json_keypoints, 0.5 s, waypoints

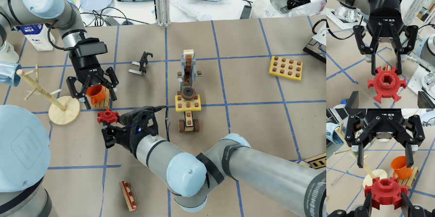R 403 155 229, 58 67 -46, 52 -74 -42, 43. L 458 188 238, -83 -32 -45, -52 74 43, 82. Camera 177 -20 802, 42 4 -91, -2 -100 -5
{"right": {"points": [333.2, 74.1, 283.8, 386.7, 178.2, 242.5, 419.7, 131.3, 215.6]}, "left": {"points": [557.9, 226.6, 292.8, 431.8, 225.2, 260.1, 484.7, 150.2, 216.8]}}

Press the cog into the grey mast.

{"right": {"points": [333.8, 74.0, 285.4, 396.7, 163.2, 234.2, 408.7, 146.1, 224.4]}, "left": {"points": [562.8, 229.3, 295.2, 436.7, 228.0, 262.4, 489.7, 152.9, 219.0]}}
